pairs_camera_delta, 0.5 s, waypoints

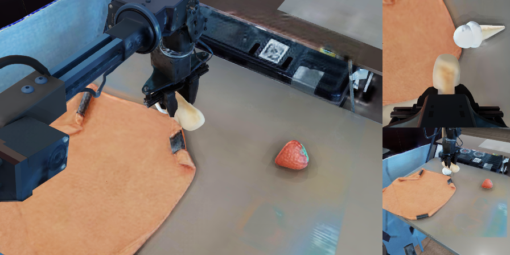R -18 -34 643, -1 62 78, 75 -51 42, 22. Camera 578, 0 -63 -78

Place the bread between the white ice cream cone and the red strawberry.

position x=+83 y=+11 z=+54 rotation rx=-0.4 ry=+1.1 rz=+1.2 grip=-22
